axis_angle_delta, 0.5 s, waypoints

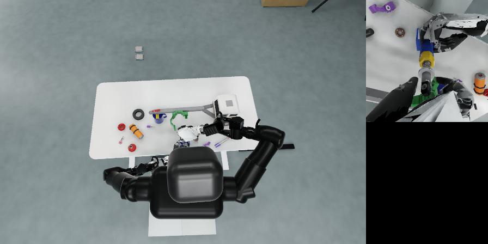R 290 0 201, 24 14 -96, -49 87 1, 30, tips -17 119 199, -17 166 214, -29 117 165, -49 121 160, -70 124 156. L 292 4 77, 94 -24 -23, -25 -97 -3, 32, tips 19 104 206, 21 166 209, 30 114 158, 51 119 153, 72 125 149. Camera 2 26 1207, 35 -1 -94, 0 -100 1

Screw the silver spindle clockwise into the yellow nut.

right position: 0.2 0.0 -0.1; rotation: -0.01 0.01 1.00 17.1; gripper: 0.0; thumb: 0.0 0.5 -0.2; index: 0.0 -0.7 0.0
left position: 0.0 0.0 0.0; gripper: 0.0; thumb: 0.0 0.0 0.0; index: 0.0 -0.1 0.0; middle: 0.0 0.0 0.0
